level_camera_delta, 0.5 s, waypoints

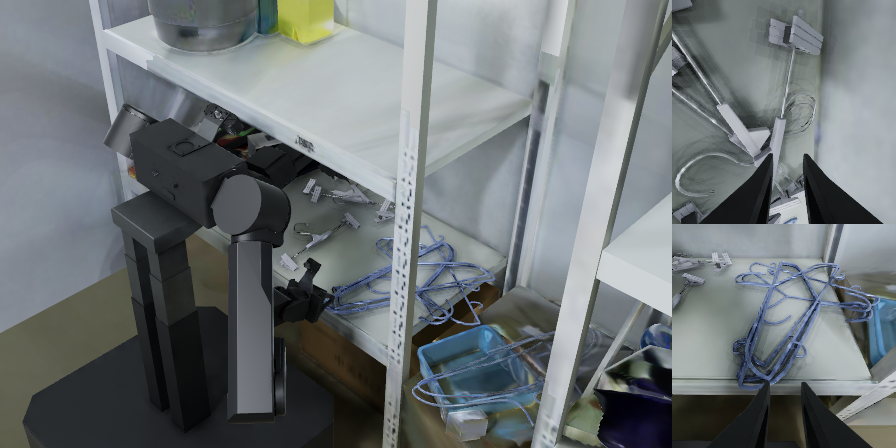R -22 1298 1485, 64 41 65, 72 0 -70, 23. L 36 1329 2058, 40 84 36, 65 -54 54, 23. Camera 1410, 0 59 81, 100 0 0

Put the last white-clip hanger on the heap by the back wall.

R500500500500500500501 L481495431496559517501
